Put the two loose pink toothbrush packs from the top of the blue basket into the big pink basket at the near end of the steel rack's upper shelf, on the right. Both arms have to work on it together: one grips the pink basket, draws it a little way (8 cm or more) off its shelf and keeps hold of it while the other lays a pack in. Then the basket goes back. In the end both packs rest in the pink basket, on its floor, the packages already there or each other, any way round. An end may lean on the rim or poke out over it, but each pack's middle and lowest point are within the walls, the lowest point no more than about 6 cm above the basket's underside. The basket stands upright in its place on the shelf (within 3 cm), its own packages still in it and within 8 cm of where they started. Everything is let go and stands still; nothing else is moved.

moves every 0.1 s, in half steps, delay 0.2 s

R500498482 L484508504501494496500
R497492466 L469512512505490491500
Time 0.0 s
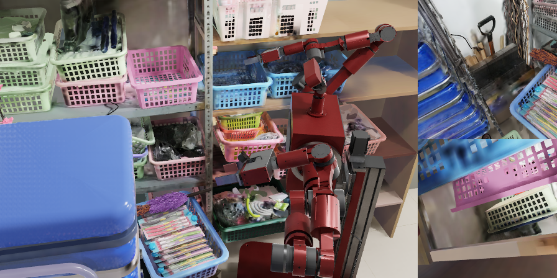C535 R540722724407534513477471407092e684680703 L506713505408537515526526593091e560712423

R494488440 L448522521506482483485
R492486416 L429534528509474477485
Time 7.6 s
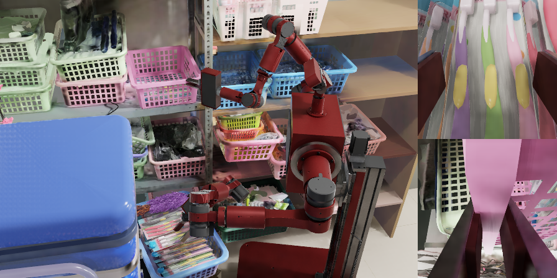C535 R474726679417501555501600500011e568663672 L467839566434567467456500590056e489758524

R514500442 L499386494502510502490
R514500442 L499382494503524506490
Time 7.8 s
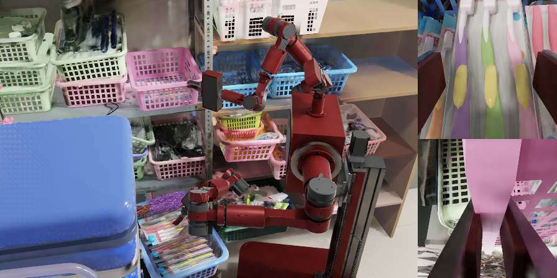C535 R475725673417501555501600500011e569664669 L467830566433567468457501590056e489754521

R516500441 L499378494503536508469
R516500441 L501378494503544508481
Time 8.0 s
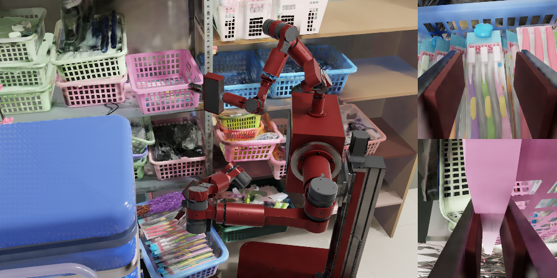C535 R477725667417501555501600500011e570665665 L467818565431567472463500593025e488747516

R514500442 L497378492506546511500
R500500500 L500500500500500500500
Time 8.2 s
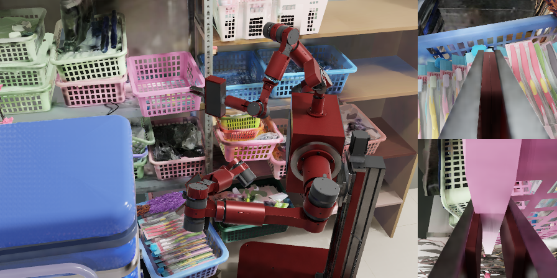C535 R478725661417501555501600500011e571666661 L467805564426565483477499597000e488738508

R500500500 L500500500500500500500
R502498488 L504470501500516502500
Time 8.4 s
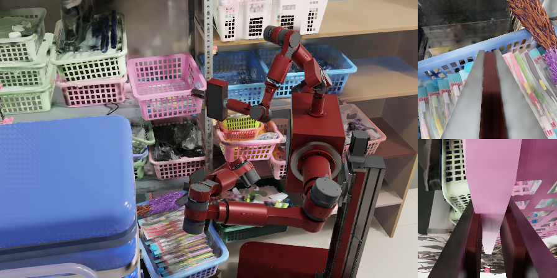C535 R479725656416501554501600500011e572667659 L466796564423563493488497599000e489732500

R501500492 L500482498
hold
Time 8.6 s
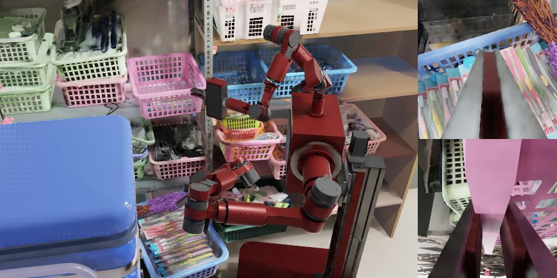C535 R479725656417501555501600500011e572667659 L467796564423564495491497600000e489732501

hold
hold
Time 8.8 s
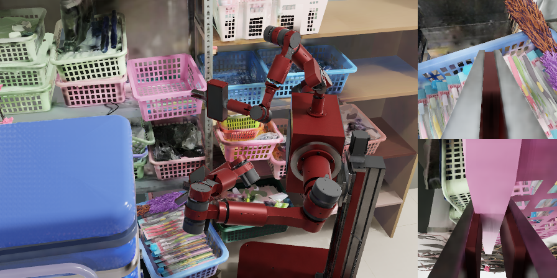C535 R480726655416501554501600500011e572668658 L467794564422563496492496600000e490731499

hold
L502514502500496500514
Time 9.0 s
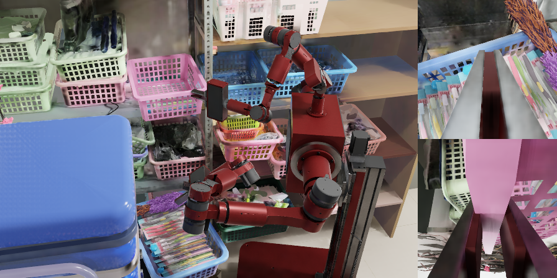C535 R480726655416501554501600500011e572668658 L467794564422563496492496600000e490731499

L505528505498492498509
L510548513497484496515
L513564518499478496515
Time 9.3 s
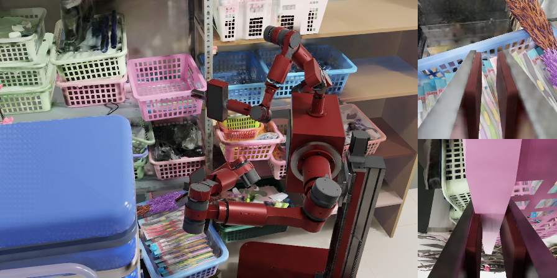C535 R480726655416501554501600500011e572668658 L467796565423563495490496599009e489732501

L517582524497474496527
L519594524495470495523
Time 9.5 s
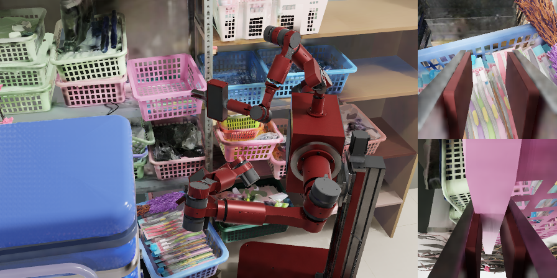C535 R480726655416501554501600500011e572668658 L468802566424564489482496598023e488736508

L521586523497474494520
L515568518497478496516
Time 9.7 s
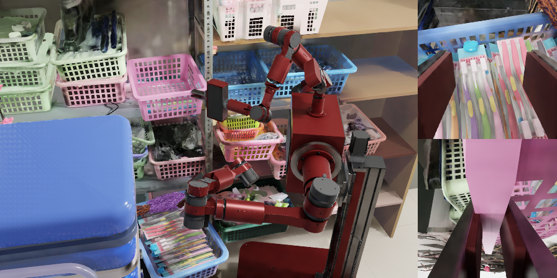C535 R480726655416501554501600500011e572668658 L470811568427565480471498596046e488743517

L510548513497486496510
L509530509500492498506e506548515
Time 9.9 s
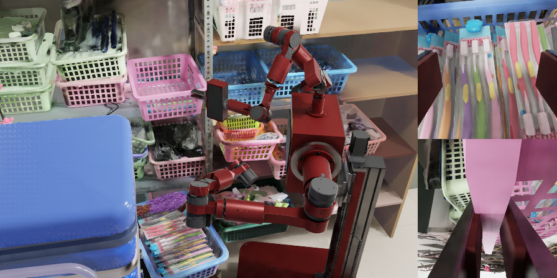C535 R480726655416501554501600500011e572668658 L471820570431566472462499592062e489749524

L505514505e505536503
L504508501
